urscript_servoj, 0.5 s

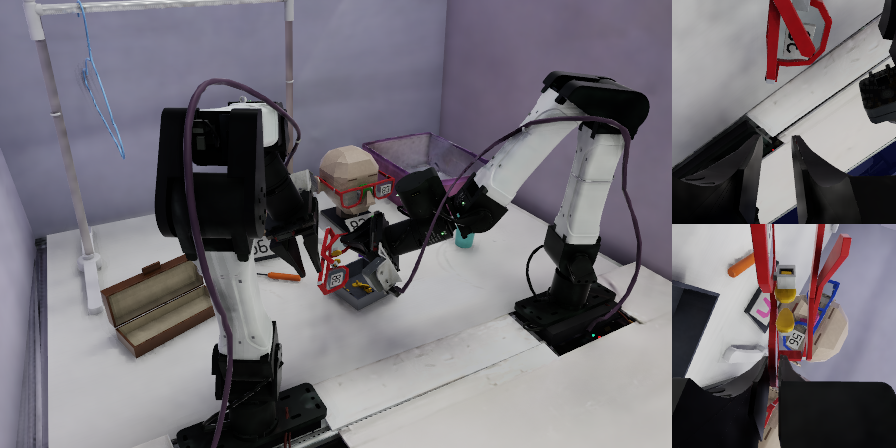R joints 65 90 32 30 10 -95, 233 36 121, 53 71 -46, 13 47 87, 4. L joints -28 77 64 -70 22 -3, 148 152 162, -9 -39 -91, -44 -81 39, 23. Camera -466 417 610, 78 -39 -49, -45 -89 1
servoj([1.1342, 1.5668, 0.5593, 0.5190, 0.1789, -1.6602]) # right
rq_move(243) # right
servoj([-0.4957, 1.3363, 1.1150, -1.2295, 0.3863, -0.0515]) # left
rq_move(192) # left

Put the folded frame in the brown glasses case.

servoj([1.1297, 1.5524, 0.5207, 0.5792, 0.0761, -1.6923]) # right
rq_move(255) # right
servoj([-0.5104, 1.3428, 1.1163, -1.2099, 0.3960, -0.0720]) # left
rq_move(189) # left
